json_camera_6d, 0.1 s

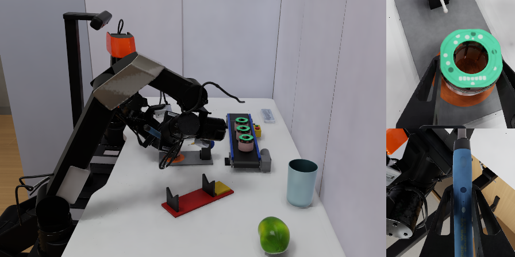R -85 25 1097, -37 19 91, -15 95 -26, 15. L -61 65 1208, 77 64 2, -30 39 -87, 43. Camera 573, 0 -92 -40
{"right": {"position": [-0.085, 0.025, 1.097], "rotation": [0.915, 0.234, 0.328, -0.150, 0.954, -0.261], "gripper": 0.015}, "left": {"position": [-0.061, 0.065, 1.208], "rotation": [0.568, -0.665, -0.486, -0.296, 0.386, -0.874], "gripper": 0.043}}

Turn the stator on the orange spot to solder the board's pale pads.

{"right": {"position": [-0.084, 0.018, 1.095], "rotation": [0.923, 0.214, 0.320, -0.142, 0.962, -0.234], "gripper": 0.000}, "left": {"position": [-0.060, 0.054, 1.205], "rotation": [0.537, -0.655, -0.532, -0.394, 0.363, -0.845], "gripper": 0.032}}
